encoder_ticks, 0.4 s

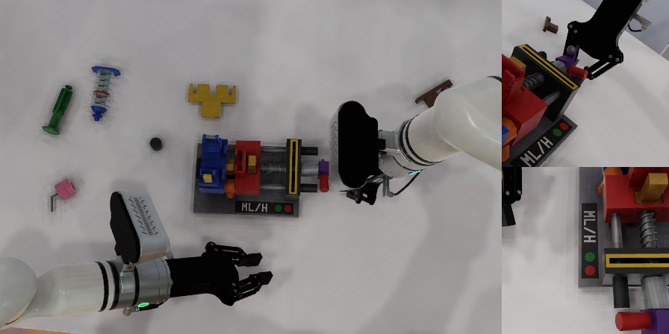R joints 54 98 -131 -47 -100 -63 113, 374 -121 23, 0 26 -96, 100 0 0, 15. L joints -4 -107 124 72 77 46 251, 239 5 48, 17 -84 -52, -77 -44 45, 26. Camera 158 9 917, 25 1 -97, 4 -100 0
2667,3167,563,1516,915,1326,3339,15,1997,832,3454,2864,2923,2573,4905,26

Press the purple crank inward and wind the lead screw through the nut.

2647,3146,553,1449,902,1323,3381,11,1997,832,3454,2864,2923,2573,4905,26
